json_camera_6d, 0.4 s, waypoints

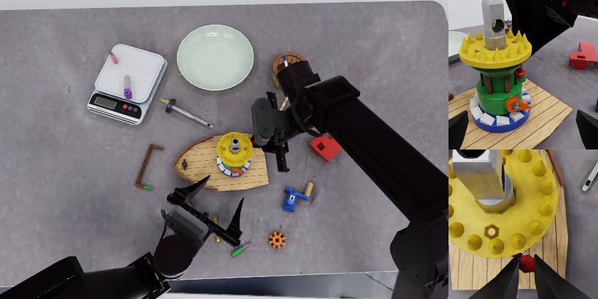R 69 -14 711, -51 31 80, -8 -94 32, 13. L -2 88 672, 55 -71 45, 83 53 -18, 84. Camera 748, 0 -32 -95
{"right": {"position": [0.069, -0.014, 0.711], "rotation": [-0.853, -0.096, -0.512, -0.084, -0.944, 0.318], "gripper": 0.013}, "left": {"position": [-0.002, 0.088, 0.672], "rotation": [0.110, -0.472, -0.875, 0.831, 0.526, -0.180], "gripper": 0.084}}

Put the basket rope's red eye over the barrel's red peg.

{"right": {"position": [0.070, -0.011, 0.716], "rotation": [-0.860, -0.098, -0.500, -0.080, -0.943, 0.323], "gripper": 0.000}, "left": {"position": [-0.002, 0.087, 0.673], "rotation": [0.108, -0.479, -0.871, 0.830, 0.525, -0.186], "gripper": 0.084}}
